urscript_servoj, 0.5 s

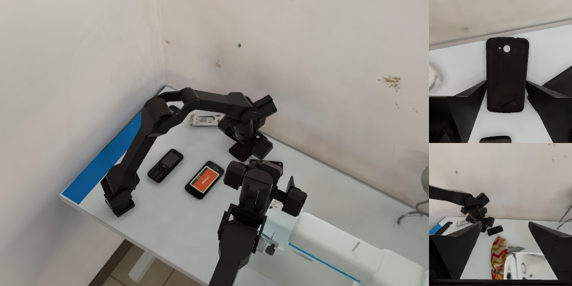R joints 29 53 48 -18 4 4, 295 -78 283, 84 39 -37, 41 -91 -5, 86. L joints -12 123 87 -43 -4 -19, 434 148 14, 20 2 -98, 13 -99 0, 68. Camera -138 -379 1133, 37 44 -82, 77 -63 0
servoj([0.5077, 0.9180, 0.8445, -0.3103, 0.0652, 0.0768]) # right
rq_move(1) # right
servoj([-0.2068, 2.1509, 1.5137, -0.7430, -0.0641, -0.3332]) # left
rq_move(52) # left

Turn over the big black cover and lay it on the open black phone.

servoj([0.9343, 1.0853, 0.5801, 0.4201, 0.1325, -0.0148]) # right
servoj([-0.2076, 2.1493, 1.5103, -0.7387, -0.0643, -0.3332]) # left
rq_move(71) # left
